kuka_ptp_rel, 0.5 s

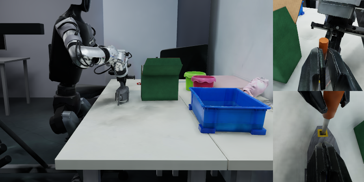R joints -42 -49 47 -24 29 43 37, 218 -8 70, 6 70 -71, 100 -8 0, 0. L joints -16 58 -42 -15 -41 -14 -27, 221 24 125, 33 -93 -17, -94 -33 0, 10. Camera 307 -1138 272, -2 98 -20, 100 2 0

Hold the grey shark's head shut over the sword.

L: PTP_REL {A1 0.80, A2 -1.51, A3 -0.85, A4 2.37, A5 1.83, A6 -1.20, A7 0.35}
L: GRIP(0.0)
